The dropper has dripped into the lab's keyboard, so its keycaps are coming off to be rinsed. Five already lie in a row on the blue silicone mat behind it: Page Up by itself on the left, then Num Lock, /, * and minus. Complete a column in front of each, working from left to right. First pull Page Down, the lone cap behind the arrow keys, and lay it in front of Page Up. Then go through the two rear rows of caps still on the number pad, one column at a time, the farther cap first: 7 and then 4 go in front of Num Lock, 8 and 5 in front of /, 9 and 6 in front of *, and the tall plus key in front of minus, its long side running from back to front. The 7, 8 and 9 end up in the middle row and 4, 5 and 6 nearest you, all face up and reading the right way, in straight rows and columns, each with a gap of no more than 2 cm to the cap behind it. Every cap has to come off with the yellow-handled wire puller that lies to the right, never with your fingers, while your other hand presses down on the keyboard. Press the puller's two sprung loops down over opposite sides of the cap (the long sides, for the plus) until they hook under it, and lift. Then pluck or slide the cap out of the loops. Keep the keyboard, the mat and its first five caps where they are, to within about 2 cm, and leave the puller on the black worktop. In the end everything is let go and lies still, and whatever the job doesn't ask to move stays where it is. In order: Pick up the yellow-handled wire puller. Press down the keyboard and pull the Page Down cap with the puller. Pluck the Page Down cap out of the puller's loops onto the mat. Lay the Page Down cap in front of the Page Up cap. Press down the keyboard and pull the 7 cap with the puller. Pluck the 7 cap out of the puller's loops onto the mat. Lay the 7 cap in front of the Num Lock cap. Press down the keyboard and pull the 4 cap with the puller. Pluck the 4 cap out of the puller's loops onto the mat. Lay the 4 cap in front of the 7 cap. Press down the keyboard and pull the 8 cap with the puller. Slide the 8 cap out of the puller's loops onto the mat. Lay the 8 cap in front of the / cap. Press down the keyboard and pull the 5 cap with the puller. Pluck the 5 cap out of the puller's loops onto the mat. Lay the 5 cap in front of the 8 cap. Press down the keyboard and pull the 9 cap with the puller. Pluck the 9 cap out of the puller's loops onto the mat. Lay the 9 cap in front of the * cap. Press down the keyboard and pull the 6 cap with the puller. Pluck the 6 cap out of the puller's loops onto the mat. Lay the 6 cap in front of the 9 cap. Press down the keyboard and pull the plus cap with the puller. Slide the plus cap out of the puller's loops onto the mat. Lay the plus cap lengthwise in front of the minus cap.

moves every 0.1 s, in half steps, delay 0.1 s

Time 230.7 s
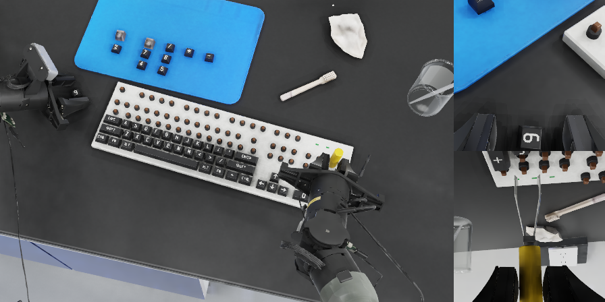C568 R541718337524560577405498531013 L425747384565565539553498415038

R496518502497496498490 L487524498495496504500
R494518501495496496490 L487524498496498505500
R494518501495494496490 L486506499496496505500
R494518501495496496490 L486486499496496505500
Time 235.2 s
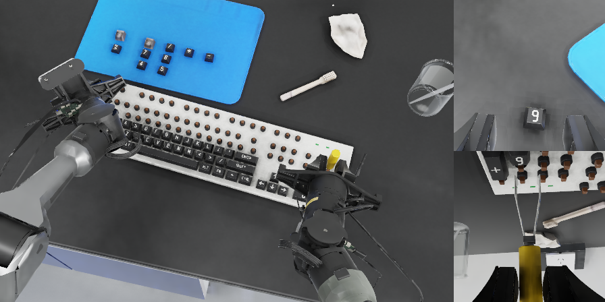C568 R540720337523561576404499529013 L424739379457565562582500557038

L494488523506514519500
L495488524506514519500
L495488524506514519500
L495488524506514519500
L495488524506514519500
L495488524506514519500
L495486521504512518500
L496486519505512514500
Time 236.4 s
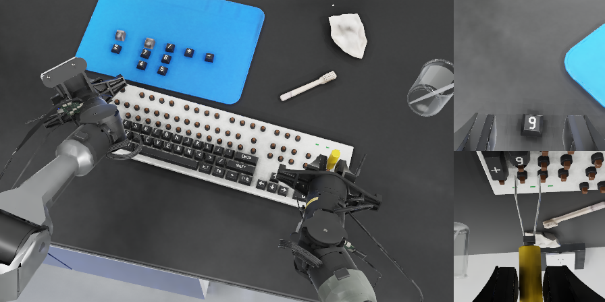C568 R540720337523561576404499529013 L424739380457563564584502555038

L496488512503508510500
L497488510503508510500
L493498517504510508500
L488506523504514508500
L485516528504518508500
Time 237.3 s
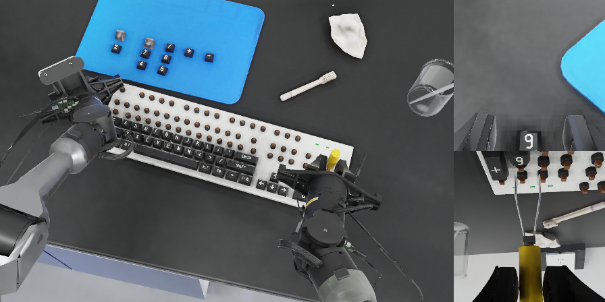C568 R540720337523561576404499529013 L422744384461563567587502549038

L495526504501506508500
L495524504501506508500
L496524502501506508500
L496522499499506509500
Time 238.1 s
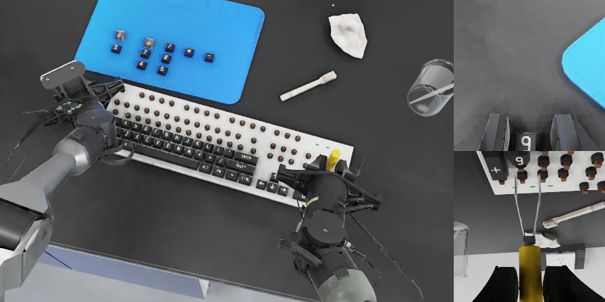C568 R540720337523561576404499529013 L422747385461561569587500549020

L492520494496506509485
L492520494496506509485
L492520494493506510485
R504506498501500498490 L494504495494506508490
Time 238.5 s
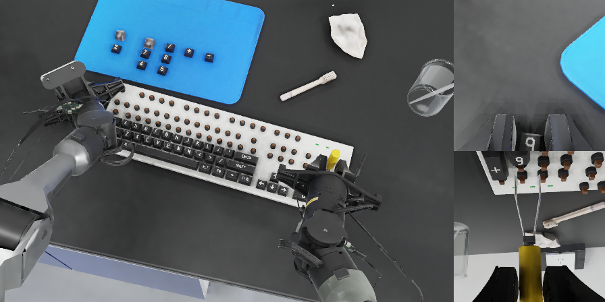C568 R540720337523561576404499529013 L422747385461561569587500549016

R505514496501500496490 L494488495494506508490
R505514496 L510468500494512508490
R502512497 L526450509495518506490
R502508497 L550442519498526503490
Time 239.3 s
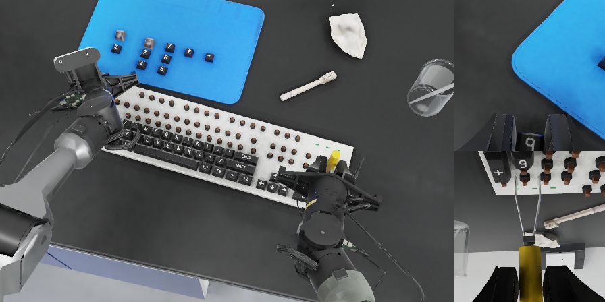C568 R540721337523560577404501529013 L432740388472566570594502535016

R502504497 L587450533503540500490
R502504497 L590456533503542500490
R502504497 L595458532506546499490
R502502497 L588460529508542499490
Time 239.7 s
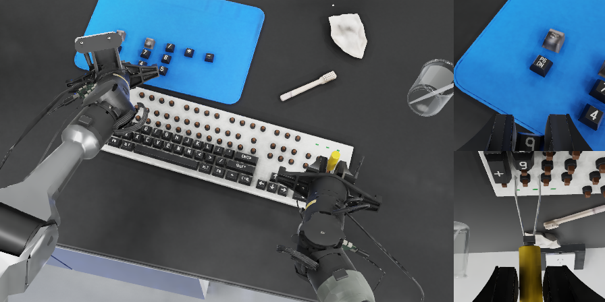C568 R540721337523560577404501529013 L444736391485569571598502519016

R502502497 L593466528514544498490
L597472526518546498490
L584472524518540498490
L580468523521538498490
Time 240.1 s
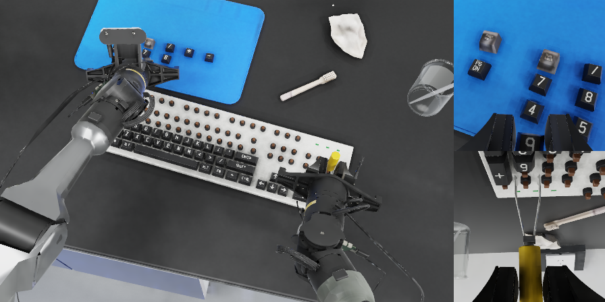C568 R540722337524560576404501529013 L455736393498570571600502501016

L574462524522536496490
L571458524524534495490
L568456522522530494490
L556456521520524492490
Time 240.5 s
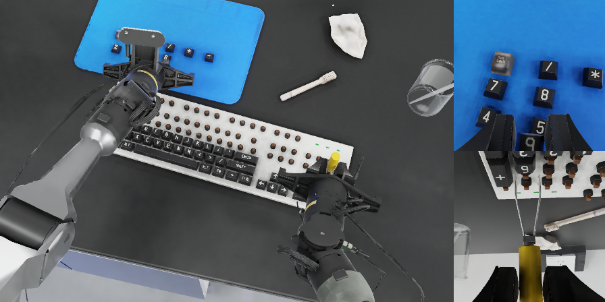C568 R540722337524560576404501529013 L463738395508569572599502487016

L550452519520522492490
L546450521522520494490
L546448521523520492490
L546448521523520492490
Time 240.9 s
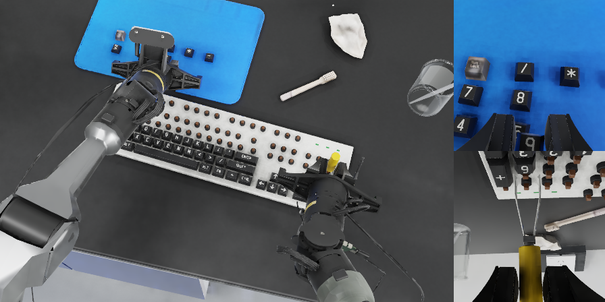C568 R540722337524560576404501529013 L467738395513569571598503480016

L546448521523520492490
L545446520523518492490
L539444521521516491490
L535444520521512491490
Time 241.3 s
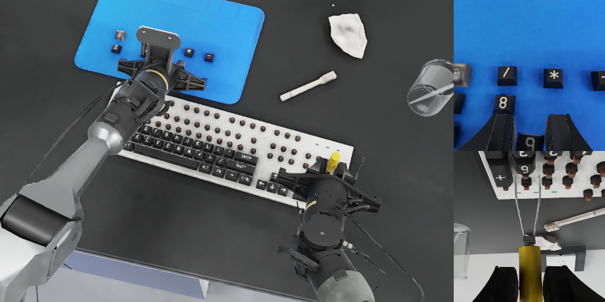C568 R540722337524560576404501529013 L470739395516568571597503475016

L528444520521510491490
L523444519521508491490
L523444519521508491490
L523446519521508491490
L523444519521508491490
L523446519521508491490
L523446519521508491490
L523446519521508491490
L523446519521508491490
L523444519521508491490
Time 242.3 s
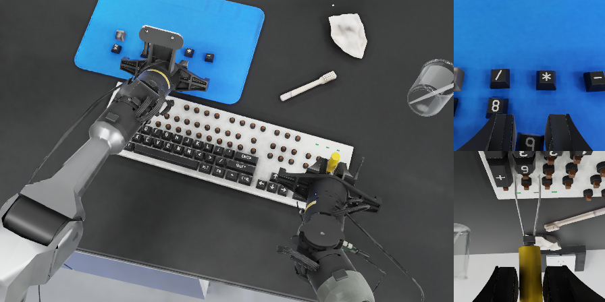C568 R540722337524560576404501529013 L472739396518568571596503473016

L520450517519508491490
L517456515516506492490
L515458513515506493490
L513460512515504493490
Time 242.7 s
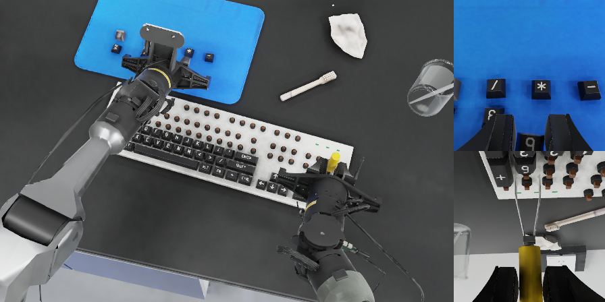C568 R540722337524560576404501529013 L473738396520566573596502472016

L513460512515504493490
L515460511515504493490
L515462511512506494490
L513462509512506494490
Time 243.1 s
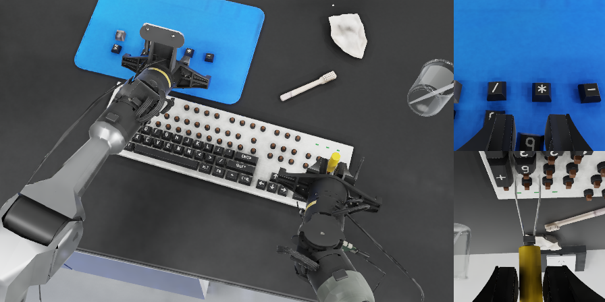C568 R540722337524560576404501529013 L473737397520565573596503472016

L513462509512506494490
L513462509512504494490
L512462511512504494490
L512462511512504494490
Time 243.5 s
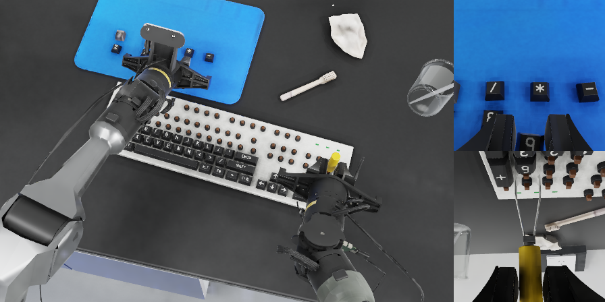C568 R540722337524560576404501529013 L473737397520565573596503471016

L512462511512504494490
L510462510512504494490
L513462509512504494490
L518472520513504492490
L525480530513504492490
L531488539515504493490
L531500539513504492490
L526504526510504493490
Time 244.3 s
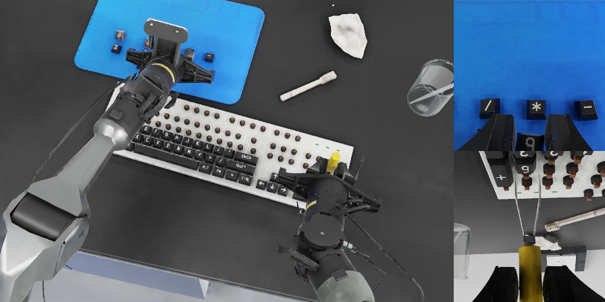C568 R540722337524560576404501529013 L475738401521563575596502471016

L518504516509504494490
L515500511509504494490
L516496512512504494490
L517494510512504494490
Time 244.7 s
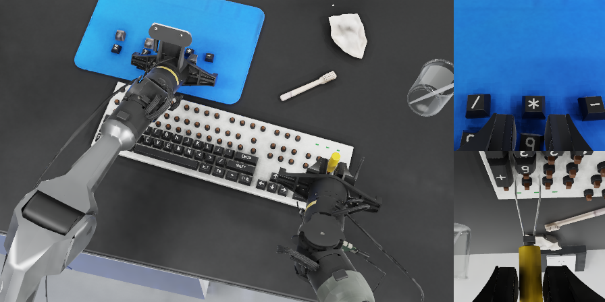C568 R540722337524560576404501529013 L476744402521564574596502472016

L516496509512506494490
L514492508511506495490
L514486508511506495490
L513484507511504495514
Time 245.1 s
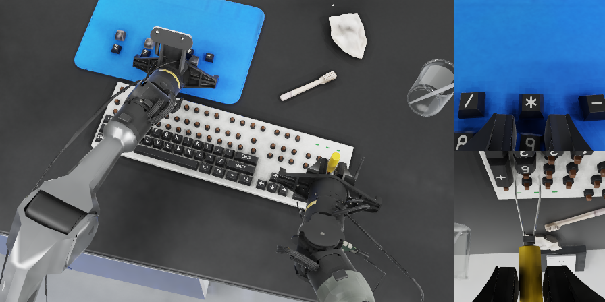C568 R540722337524560576404501529013 L476746402521563575596502471016

L513484507508504496508
L511484505508504496505
L514484505508506496500
L511484505508504496500
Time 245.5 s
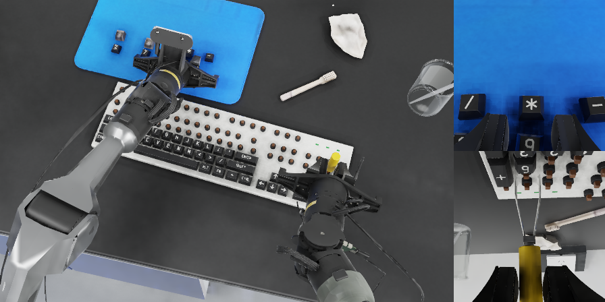C568 R540722337524560576404501529013 L476746402521562575596502472024

L511484505508504496500
L512484504508504496500
L511466505508506496500
L511448505508506496500
L509432504510504497500
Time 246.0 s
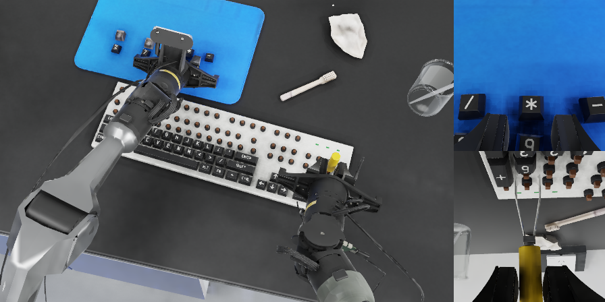C568 R540722337524560576404501529013 L476746402521562575596502471024

L508418503511504495500
L505400494512502494500
L505390484512504494500
L517410470509514494500
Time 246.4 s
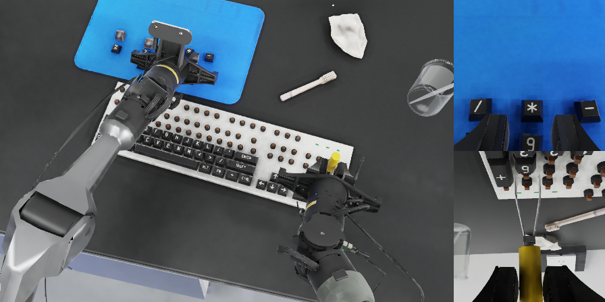C568 R540722337524560576404501529013 L476739401521563575596502472023

L530438458507526497500
L544462446504538498500
L552468439504544498500
L554466435502546497500
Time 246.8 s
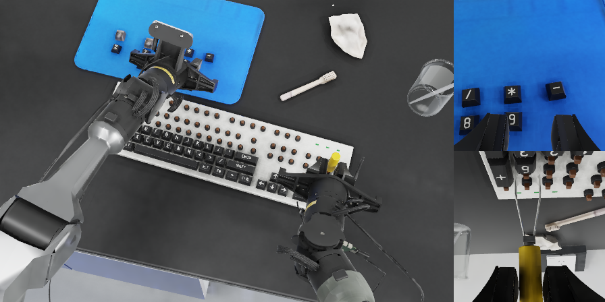C568 R540722337524560576404501529013 L479734392530566569591502459023

L553462437502544497500
L552464434502544497500
L552470429500544497500
L548480426498544496487
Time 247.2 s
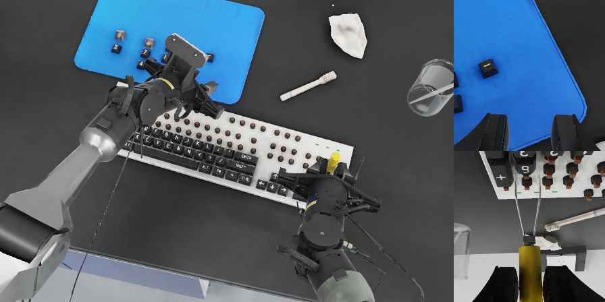C568 R540722337524560576404501529013 L487731380546569555576500435023

L547490425497544493487
L535494444500530493493
L534498443500530490500
L537502435499532487500
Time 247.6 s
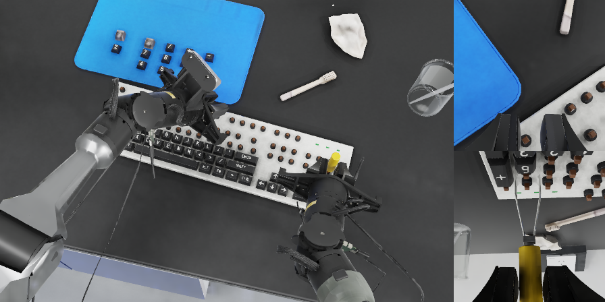C568 R540722337524560576404501529013 L494731369558570541559499419010

L532500442499528487500
R499506502 L537500435499530487500
R499514502499498502490 L540500428498534486500
R499514502 L536500437497528488500
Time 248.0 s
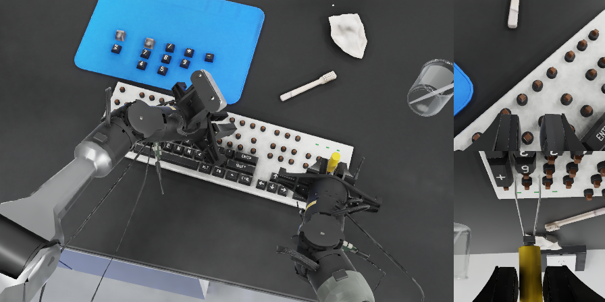C568 R540722337524560576404501529013 L498732359567568530543498410010

R498522499 L538500431496532485500
R498526499496500502490 L541502423495536484500
R497526500 L536500433493530485500
R500522500 L533508437493526485500
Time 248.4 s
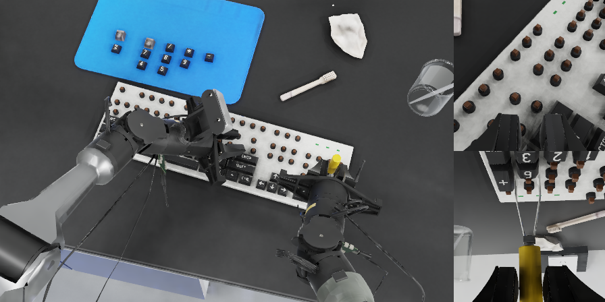C568 R541723336524560576404501530013 L503734350574565518525499403010

R503518500 L531516443492522487500
R511516498 L520532455490516490500
R516514499 L513546465487510493500
R520512497 L504562471482504497500
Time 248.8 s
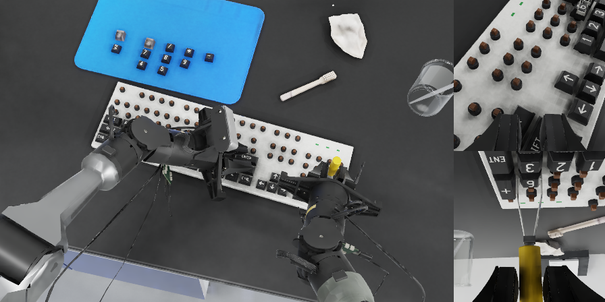C568 R541725336524561576404501529013 L506736344576564511514500401010

R522508496 L498568472480502500500
R518514496 L497562473482500502500
R514520498 L494570471480500503500
R508526499496502499490 L494568471480500503500
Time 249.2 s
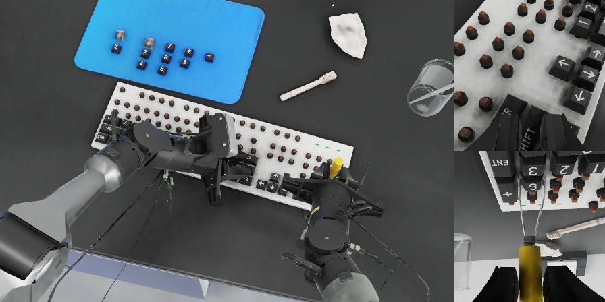C568 R542725336522561576404499528013 L505740343576565509512499401010

R504530498494502498490 L494566471480500503500
R502536497493502500490 L494566471480500503500
R501542496493504500490 L494566471480500503500
R499546494491504499490 L494566471480500503500
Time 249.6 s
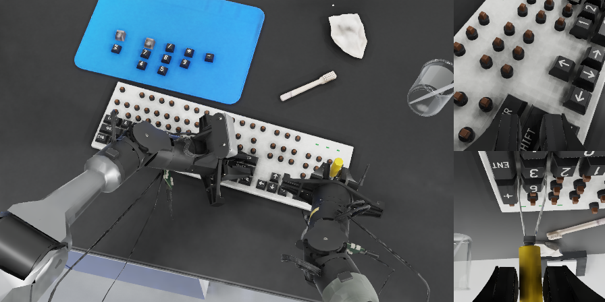C568 R542726336522561576404499528013 L505740343576564509512499401010

R497546493491502499490 L494566471480500503500
R503542492491502499490 L494566471480500503500
R504544491491502499490 L494566471480500503500
R507530493494504498490 L494566471480500503500
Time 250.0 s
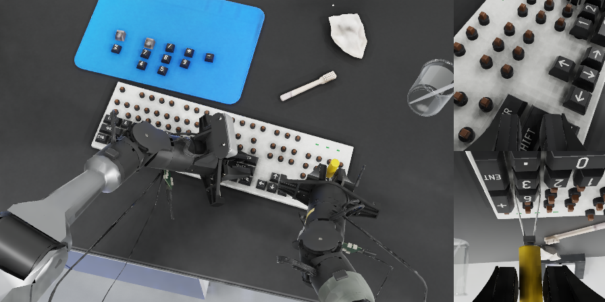C568 R541728336521561577404499528013 L505740343576564509512499401010

R508518496495502496490 L494566471480500503500
R506506499498502496490 L494566471482500504500
R506494502500502497490 L494566471482500504500
R506486505502504497490 L494566471481500506500
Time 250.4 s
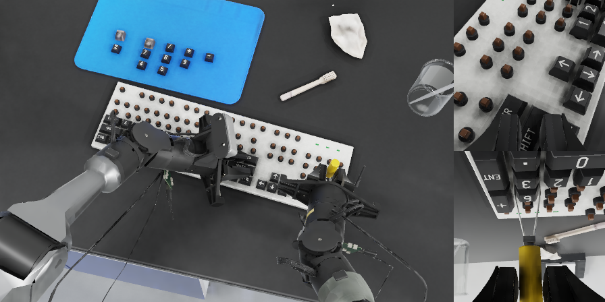C568 R541728336522560577404499528013 L505740343576564509512499401010

R505478506504504498490 L494566471479500505500
R507470507507504497490 L495566472479500505500
R506464509508502499490 L494566471482502504500
R505456511510502497490 L494566471482502504500
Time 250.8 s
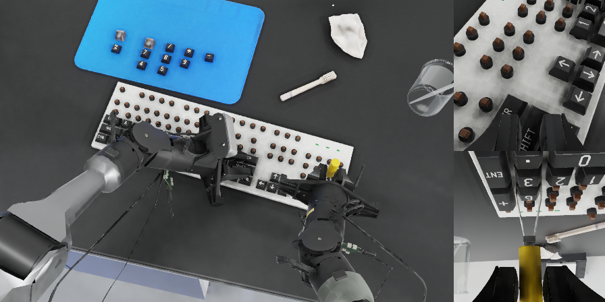C568 R541727336522560577404500528013 L505740343576564509513499401010

R505450514511502498490 L494566471482502504500
R505446514512504497490 L495566472482500504500
R507448515513504499490 L494566471481500506500
R499466509509500501490 L501538478483500500500
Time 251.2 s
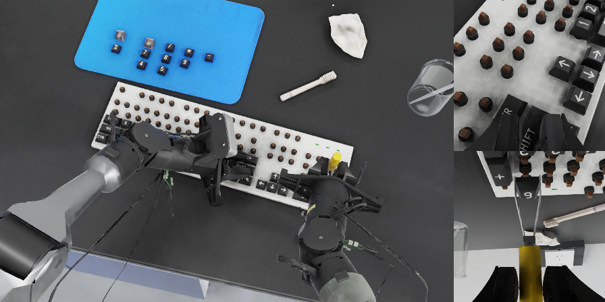C568 R541722338523557579404499528013 L505740343576564509513499401010

R488478506505496504490 L507508483486498495500
R480482508504492508490 L512482487489498492500
R471484509503490510490 L514456491491500489500
R474484508504490508490 L516452492493500490500
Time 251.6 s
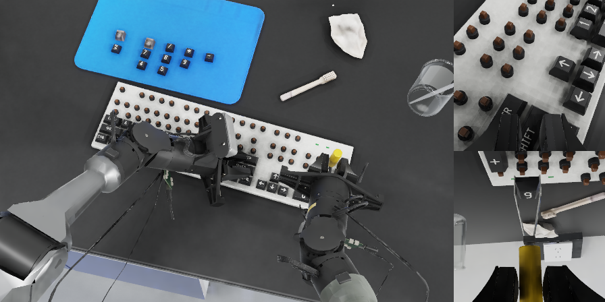C568 R540720338521556580404498527013 L505740343576564509513498401010

R474484508504490508490 L529448491496510482530
R470484508505488511490 L544452487499520477530
R467484508505486511490 L555462485503528472517
R467484508505488511490 L555476485501530471500
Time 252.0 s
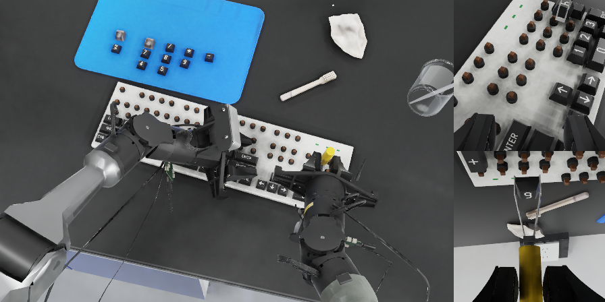C568 R537719339515556582403494522013 L509733344579561508508502400039

R473484507503490510490 L551484485499526474500
R475486507503490510490 L546484484498522476500
R478484506503490510490 L541482485495520479500
R480486508503492510490 L536480484494518478500
